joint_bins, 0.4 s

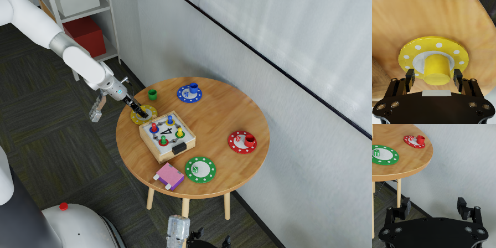R joints -19 67 -10 -89 32 -15 11, 453 -399 118, 85 35 -39, 50 -78 38, 70. L joints -76 38 113 -86 55 -12 -46, 514 185 35, 50 0 -87, -1 100 -1, 57. Camera 223 -614 911, 35 56 -75, 86 -51 2

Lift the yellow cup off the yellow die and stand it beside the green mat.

128 128 128 128 128 128 128 255 131 125 129 133 130 129 131 211
